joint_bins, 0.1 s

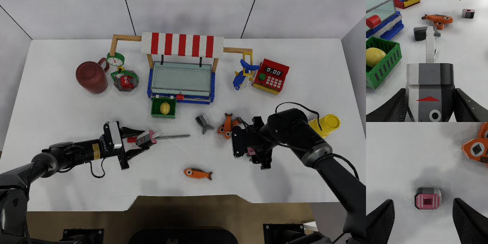R joints 17 92 -61 3 63 -76, 266 -207 67, -4 6 -100, 100 5 -4, 60. L joints 1 104 -36 87 -60 -25, 298 121 54, 26 -87 -41, -96 -27 -3, 46. Camera 127 2 757, 31 -1 -95, -2 -100 0

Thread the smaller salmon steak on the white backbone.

128 127 130 126 126 129 152 128 128 128 128 128 128 90
